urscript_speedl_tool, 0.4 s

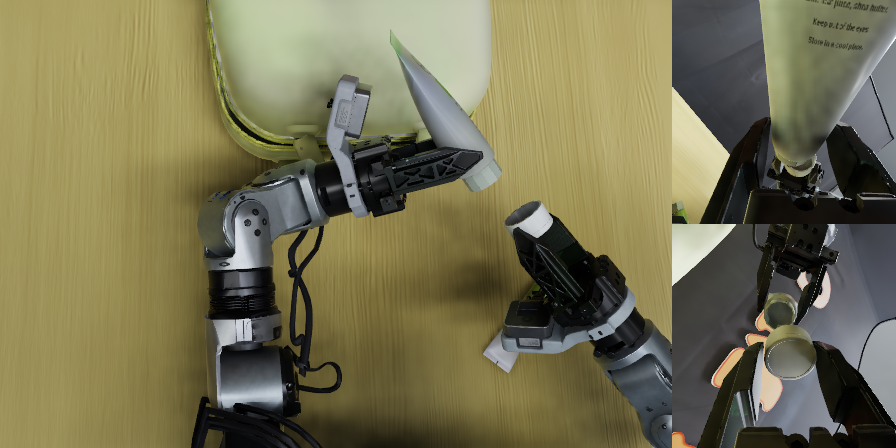R 282 593 148, -70 -18 69, -48 -60 -65, 37. L 225 582 207, 88 -44 19, -29 -80 -53, 42. Camera 841, 18 96 23, 98 -19 0

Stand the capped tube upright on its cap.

speedl(in_tool([0.001, 0.002, 0.005, 0.00, 0.00, 0.01]), a=5) # right
rq_move(255) # right
speedl(in_tool([-0.013, 0.000, 0.011, -0.02, 0.00, 0.00]), a=5) # left
rq_move(255) # left
